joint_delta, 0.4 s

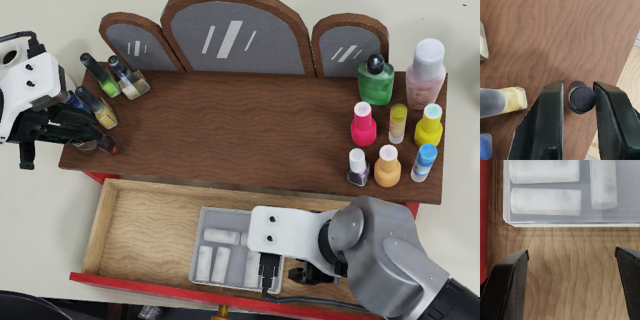R joints -43 -70 34 -33 31 49 54, 211 -96 66, 2 54 -84, 100 -6 -2, 40. L joints -89 72 -53 9 -38 46 -73, 330 138 180, 19 -56 -81, -95 -33 1, 14. Camera 95 -189 709, 34 25 -91, 9 -97 -23

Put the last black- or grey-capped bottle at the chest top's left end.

R497504503498496500500501 L519494487531521454495513
